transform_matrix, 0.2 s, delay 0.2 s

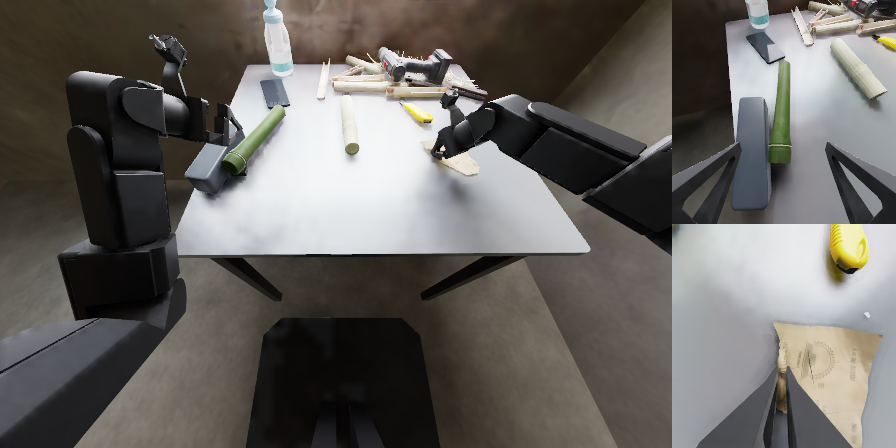R 667 -250 20, 44 21 -87, 44 -90 0, 8. L 603 272 138, 72 -19 -67, -25 -97 0, 99. Base. Camera 218 24 396, 50 0 -86, 0 -100 0
right matrix: 0.783 0.436 0.444 0.667 0.380 -0.900 0.213 -0.250 0.493 0.001 -0.870 0.020; gripper: 0.008
left matrix: 0.649 -0.251 0.718 0.603 -0.168 -0.968 -0.187 0.272 0.742 0.001 -0.670 0.138; gripper: 0.099
base: 0.000 0.000 0.000

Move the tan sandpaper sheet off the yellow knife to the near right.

right matrix: 0.784 0.437 0.441 0.666 0.381 -0.900 0.214 -0.249 0.490 0.000 -0.872 0.018; gripper: 0.025
